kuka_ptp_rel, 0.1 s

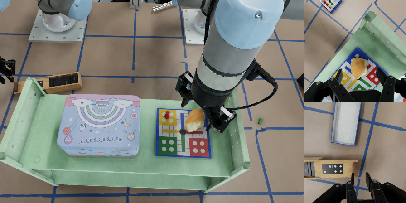R joints 57 -93 131 -129 -90 -46, 398 -470 89, 0 1 -100, 21 -98 0, 30. L joints -96 -114 -63 -92 90 -136, 653 171 318, 0 0 -100, 77 64 0, 81. Camera 889 38 807, -49 5 -87, 1 100 5

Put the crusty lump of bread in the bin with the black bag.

R: GRIP(29.5)
L: PTP_REL {A1 0.00, A2 -0.01, A3 0.02, A4 -0.02, A5 0.00, A6 -0.06}
L: GRIP(75.9)
